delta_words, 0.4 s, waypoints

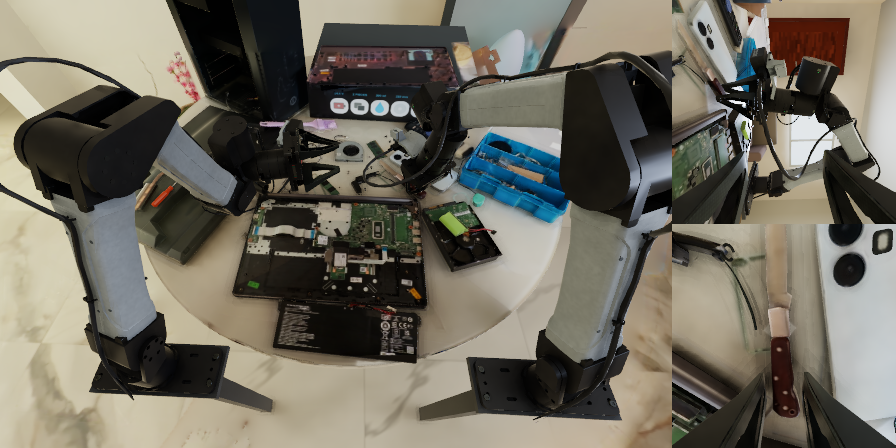R 170 536 472, -12 98 18, 82 0 57, 32. L -18 419 446, 99 0 14, 0 -100 0, 61. Camera 556, -2 82 57, 100 3 0

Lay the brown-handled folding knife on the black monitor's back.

R right 2 down 22 near 5 tipnear 1 close 1 L tipaway 0 close 1
